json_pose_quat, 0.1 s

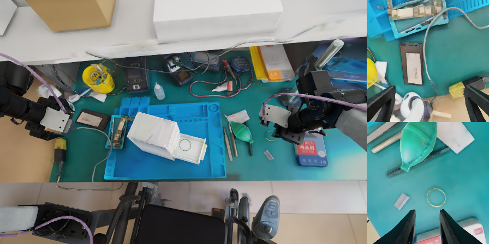R 392 -256 100, 8 24 -97, 98 -21 3, 27. L 300 432 164, 13 -14 -98, -98 12 -15, 80. Camera 141 -45 698, 37 15 -92, 17 -98 -9
{"right": {"position": [0.392, -0.256, 0.100], "rotation": [0.067, -0.770, -0.625, -0.109], "gripper": 0.027}, "left": {"position": [0.300, 0.432, 0.164], "rotation": [0.005, -0.655, 0.750, -0.096], "gripper": 0.080}}

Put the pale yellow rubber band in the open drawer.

{"right": {"position": [0.393, -0.265, 0.091], "rotation": [0.065, -0.772, -0.628, -0.077], "gripper": 0.026}}
